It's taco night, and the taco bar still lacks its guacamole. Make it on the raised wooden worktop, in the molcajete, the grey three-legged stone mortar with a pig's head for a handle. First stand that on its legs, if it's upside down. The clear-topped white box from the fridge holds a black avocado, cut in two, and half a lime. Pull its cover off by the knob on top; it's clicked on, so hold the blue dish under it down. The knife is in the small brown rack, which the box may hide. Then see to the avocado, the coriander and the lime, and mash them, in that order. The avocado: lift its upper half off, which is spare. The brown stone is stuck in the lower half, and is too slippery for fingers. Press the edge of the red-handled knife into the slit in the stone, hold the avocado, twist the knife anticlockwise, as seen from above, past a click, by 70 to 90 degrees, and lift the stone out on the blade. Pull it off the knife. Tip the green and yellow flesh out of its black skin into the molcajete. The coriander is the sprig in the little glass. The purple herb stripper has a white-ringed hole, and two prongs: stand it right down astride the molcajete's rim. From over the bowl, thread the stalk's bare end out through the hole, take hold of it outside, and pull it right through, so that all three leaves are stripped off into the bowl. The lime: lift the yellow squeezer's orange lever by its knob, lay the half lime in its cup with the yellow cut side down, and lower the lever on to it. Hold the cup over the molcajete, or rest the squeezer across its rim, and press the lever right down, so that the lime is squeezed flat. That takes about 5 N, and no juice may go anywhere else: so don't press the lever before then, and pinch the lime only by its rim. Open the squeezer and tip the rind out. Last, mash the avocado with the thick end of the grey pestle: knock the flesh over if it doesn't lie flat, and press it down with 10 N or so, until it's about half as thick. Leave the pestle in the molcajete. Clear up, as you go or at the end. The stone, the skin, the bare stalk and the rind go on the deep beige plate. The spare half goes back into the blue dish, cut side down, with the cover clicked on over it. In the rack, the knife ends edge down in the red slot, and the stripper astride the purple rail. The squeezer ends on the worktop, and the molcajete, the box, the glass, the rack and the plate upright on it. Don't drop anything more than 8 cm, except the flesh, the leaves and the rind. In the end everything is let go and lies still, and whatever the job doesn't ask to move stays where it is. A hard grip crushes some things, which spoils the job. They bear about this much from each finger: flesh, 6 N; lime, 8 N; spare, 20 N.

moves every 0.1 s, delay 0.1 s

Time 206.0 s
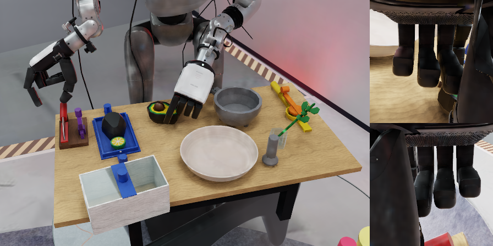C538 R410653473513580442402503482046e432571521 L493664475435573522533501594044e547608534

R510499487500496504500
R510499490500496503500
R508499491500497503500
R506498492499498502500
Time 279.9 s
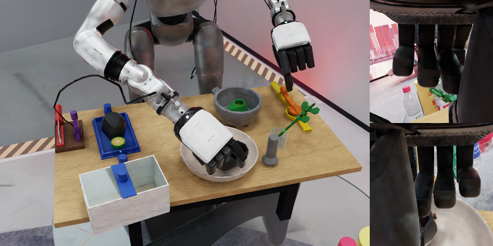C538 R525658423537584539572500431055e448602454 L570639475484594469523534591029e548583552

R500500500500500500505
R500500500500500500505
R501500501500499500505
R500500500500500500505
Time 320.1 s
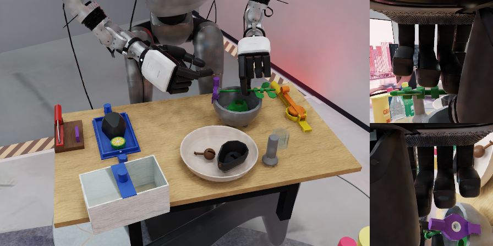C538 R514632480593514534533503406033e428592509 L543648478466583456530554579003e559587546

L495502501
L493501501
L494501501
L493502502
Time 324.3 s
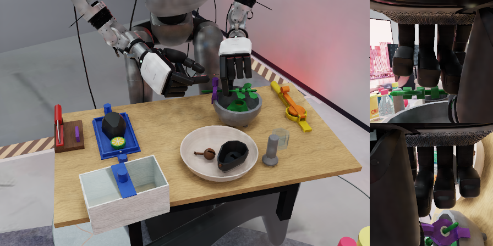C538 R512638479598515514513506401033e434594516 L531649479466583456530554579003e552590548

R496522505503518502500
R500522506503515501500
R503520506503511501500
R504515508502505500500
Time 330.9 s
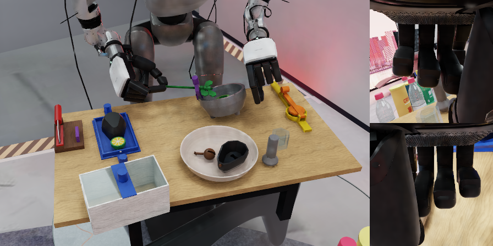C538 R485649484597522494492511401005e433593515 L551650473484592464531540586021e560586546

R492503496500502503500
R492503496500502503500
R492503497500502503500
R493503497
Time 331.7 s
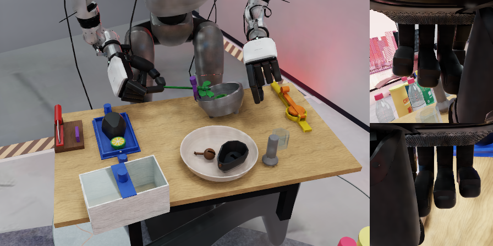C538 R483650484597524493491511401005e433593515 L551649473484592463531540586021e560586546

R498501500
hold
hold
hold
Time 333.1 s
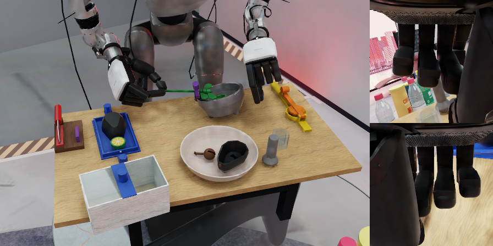C538 R485651480596527497494510401005e431592513 L551649473484592463531540586022e560586546

R511497495500496498500
R511497496499496498500
R511497496499497498500
R511497496500496498500
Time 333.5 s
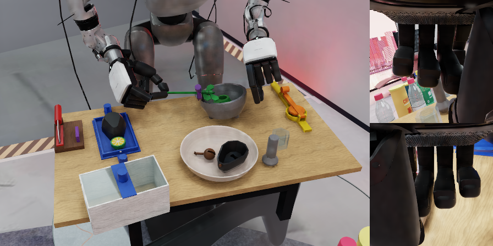C538 R487650478596526499496510401005e430592512 L551649473484592463531540586022e560586546

R511497496500496499500
R509498498500497499500
R507499499
R505499501
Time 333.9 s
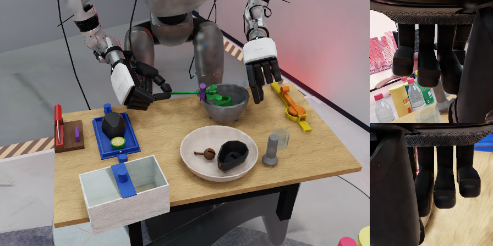C538 R489650477597526501498510401005e430592511 L551649473484592463531540586022e560586546

R505499501
R504498501
R504498501
R504498501
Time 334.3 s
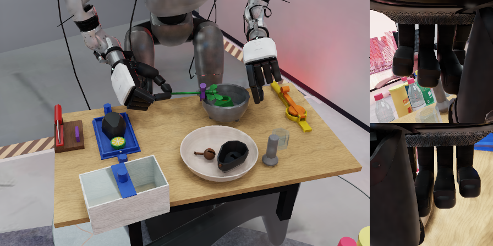C538 R489650477597526502499510401005e430592511 L551649473484592463531540586022e560586546

R503499501
R502499500
hold
hold
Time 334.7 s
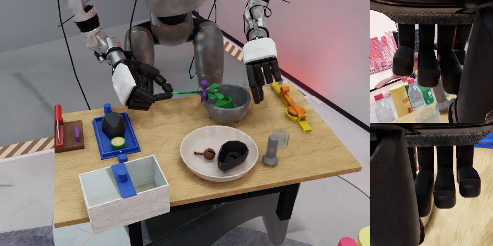C538 R490650477597526503500510401005e430593511 L551649473484592463531540586022e561584545

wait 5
R500500501 L504496505501507496500
L508492510503513493500
R500500502 L509490513505518491510
L508490510504517491510
R500500501 L505492509504517491509
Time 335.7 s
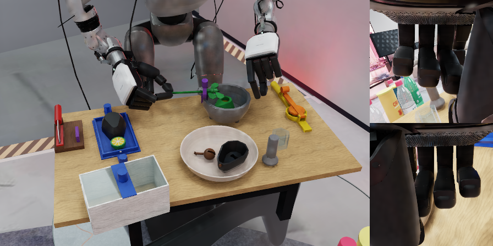C538 R490650477597526503500510401005e430593511 L553647479487595473552530580026e567577543

R499500501 L503495509503517491507
R499500502 L497497509504518491506
R500500502 L495499510504518491505
R500500502 L492501511504518490505
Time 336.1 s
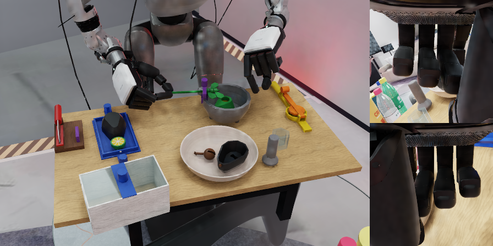C538 R490650478597526503500510401005e430593511 L553646483491598480568521570028e571570539

R500501502 L490502510504518489505
R500501502 L486505509504518489505
R500501502 L483507509504518490505
R500500502 L484511508504515492505
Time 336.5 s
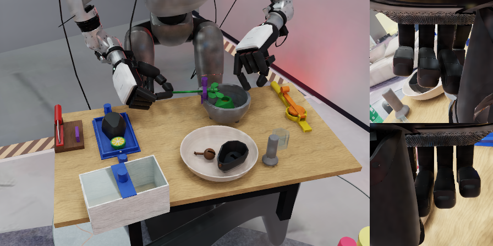C538 R490650478597526502500510401005e431593512 L549647487499599487584508553029e574567535

R500500502 L486513508503511494505
L490512506503507496505
R500500502 L495512505502503497505
R500500502 L499512504502501498505
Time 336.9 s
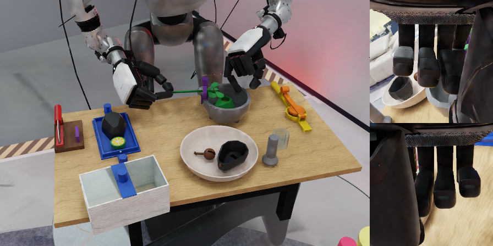C538 R490650478597525502500510401005e431593512 L545650488504599489591501541029e575568534

R500501502 L501512502501500499505
L502510504
L502509504e503506495
R500500501 L501509503e503506495
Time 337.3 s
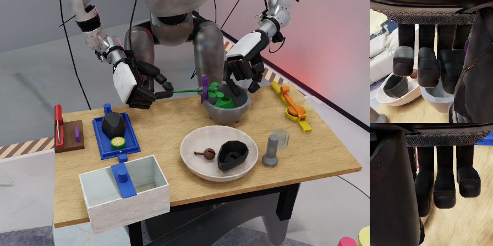C538 R490650479597525502500510401005e431593512 L545653488505599490592500540029e574571534

L502510502
L503510502502497500500
L503507502502497500466
L502504502502498500466
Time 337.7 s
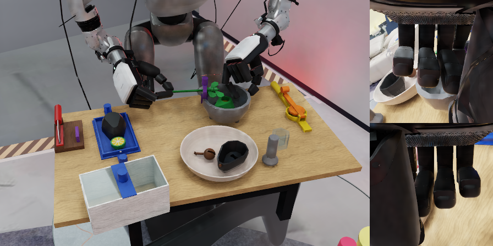C538 R490650479597525502500510401005e431593512 L544656488504599490592500539016e575573533

L503503501501498500490
L502502501
L502502501
L502502501
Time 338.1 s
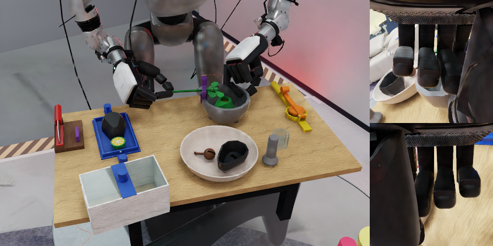C538 R490650479597525502500510401005e431593512 L544656489505599490592500540008e574574534

L502502501
L502502501
L501502501
L501501501
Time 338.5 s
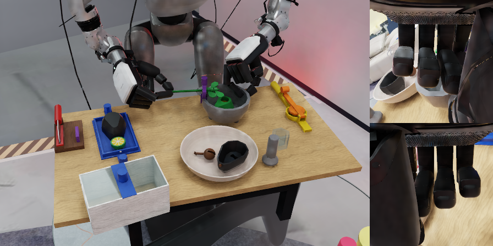C538 R490650479597525502500510401005e431593512 L544656489504599490591500541008e574574534

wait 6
R495501501
R490501500
R487501500
R486501499
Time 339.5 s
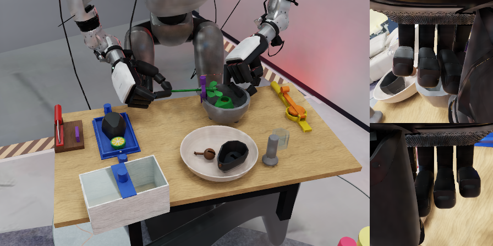C538 R488650480597525503500511401005e431593512 L544656489504599490591500541008e574574534

R485501498
R484501497
R483501496
R483501496
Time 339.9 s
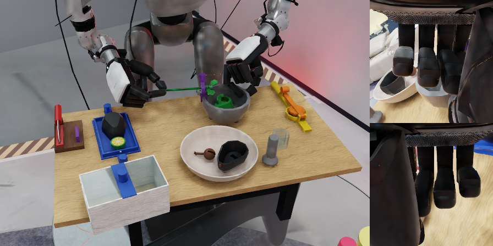C538 R484651481597524504501512401005e430593510 L544656489504599490591500541008e574574534

R484501496
R485501495
R487501495
R488500495
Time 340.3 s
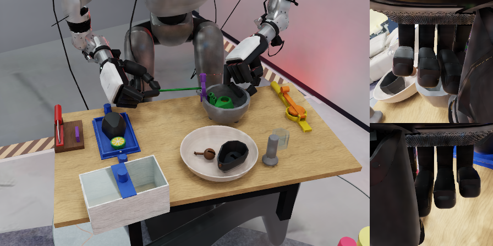C538 R480651481597524504501512401005e429593509 L544656489504599490591500541008e574574534

R488500496
R488500496
R491501496
R494500497
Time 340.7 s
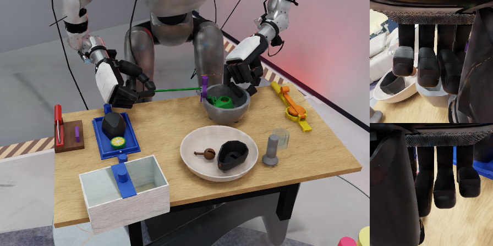C538 R477651480597524503500512401005e429594508 L544656489504599490591500541008e574574534

R496500496
R497500496
R497500496
R497500496
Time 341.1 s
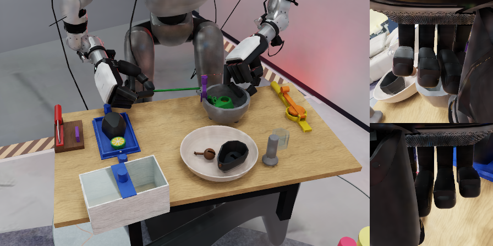C538 R477651480597524504501511401005e429594508 L544656489504599490591500541008e574574534

R497500497
R498500498
hold
hold
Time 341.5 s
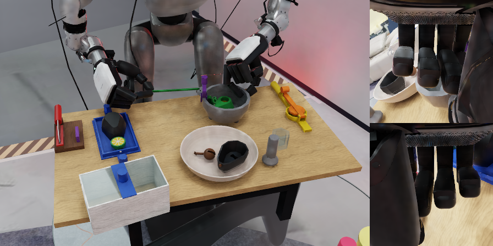C538 R476651480597525503501511401005e429594508 L544656489504599490591500541008e574574534

hold
L501501500501500500536
L501501500501500500536
L500500500500500500520
L497496497498501501507
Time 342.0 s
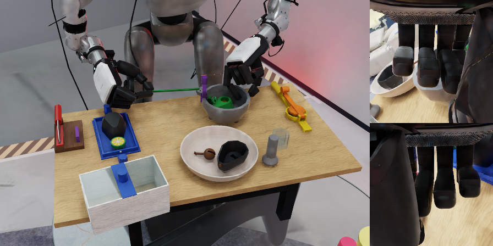C538 R476651480597525503501511401005e429594508 L545658490505600493591498542026e575574534

L498496497497501501505
L498497498498501501505
L499498498499501500505
R498486497 L501485500499500500505
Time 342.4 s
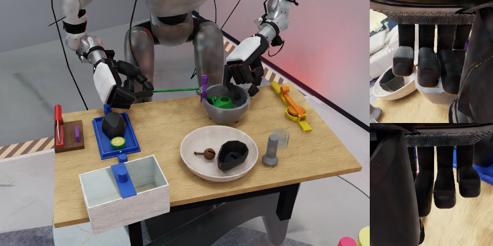C538 R476651480597525503501511401005e429593508 L545657489504600491591500542027e575573533

R495472495 L503470500499498500505
R503471480492500502500 L513470500495491499505
R514478467484500503500 L521477494490485499505
R514488470485500503500 L521488495490486498500
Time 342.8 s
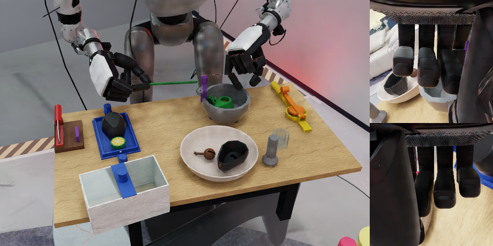C538 R475644477596527503501507400005e426586507 L547649491506599491589499545027e575566532

R515494472485499505500 L525496504493487497508
R518498470485498506500 L528499508493486497508
R518499472486498505500 L526500510495487498507
R519500472487498506500 L529503513497490498511
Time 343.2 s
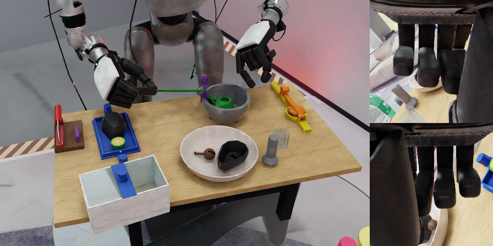C538 R481641466595532499502489401005e426588507 L555647492511598481580503560030e571567539

R520502472487499506500 L534504515498492497511
R522502469485499507500 L540506517498491496508
R524504469486499508500 L536507517501498496506
R526505469487498510500 L531509516505505497505
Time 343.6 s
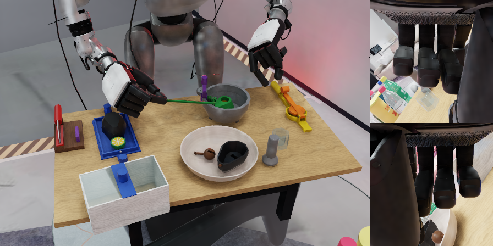C538 R488643455592539495506473404005e428594506 L566648497516596478574503567036e569569541

R528506467488498511500 L528510516507510497505
R519503477492499507500 L521508512505506498505
R520506481496499507500 L515507510505505498505
R522508484498498508500 L510506508506506499505
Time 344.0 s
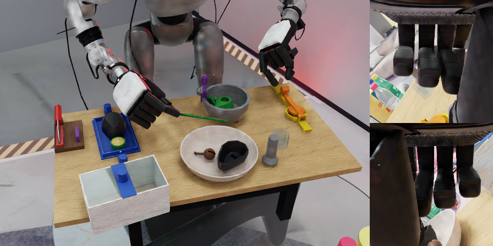C538 R495646448588547492511465407005e431600504 L572650500516597482580498559037e571570539

R525509482497498508500 L510506507506507498505
R521506484497498507500 L509505506505506498505
R517505488498498505500 L508504506504505499505
R512500492498499503500 L506503505503503499505
